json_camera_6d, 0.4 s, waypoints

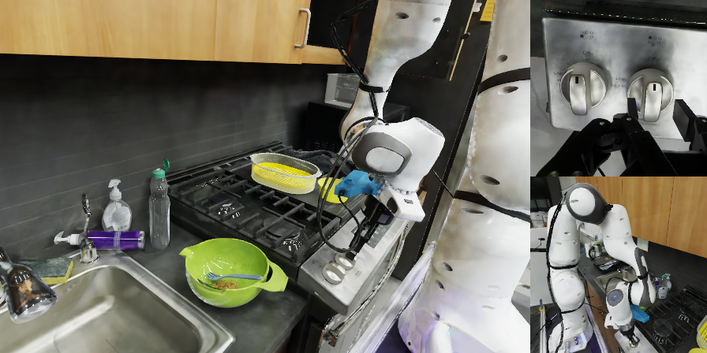R 219 185 793, -31 83 47, 53 -26 81, 40. Camera 522, 11 -92 -38
{"arm": {"position": [0.219, 0.185, 0.793], "rotation": [-0.790, -0.499, 0.356, 0.530, -0.265, 0.806], "gripper": 0.040}}

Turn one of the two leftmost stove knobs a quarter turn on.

{"arm": {"position": [0.212, 0.191, 0.799], "rotation": [-0.800, -0.499, 0.334, 0.513, -0.281, 0.811], "gripper": 0.040}}
